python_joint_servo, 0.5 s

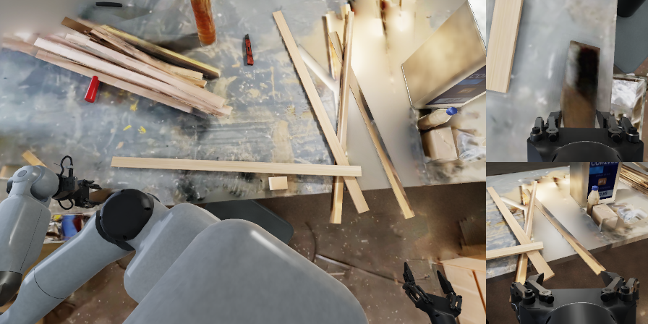R joints 42 -55 -65 123 54 -34 -51, 294 -469 245, 76 27 -59, 34 -94 0, 89. L joints 151 -75 -96 -115 10 -7 66, -109 537 28, 5 -7 -100, -74 -67 0, 55. Camera 111 12 972, 21 14 -97, 56 -83 0
right.servo_j([0.736, -0.964, -1.134, 2.143, 0.948, -0.587, -0.886])
right.gripper.move(0.089)
left.servo_j([2.638, -1.300, -1.682, -2.005, 0.171, -0.130, 1.159])
left.gripper.move(0.055)

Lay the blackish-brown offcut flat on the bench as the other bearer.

left.servo_j([2.627, -1.297, -1.662, -1.995, 0.186, -0.125, 1.149])
left.gripper.move(0.014)
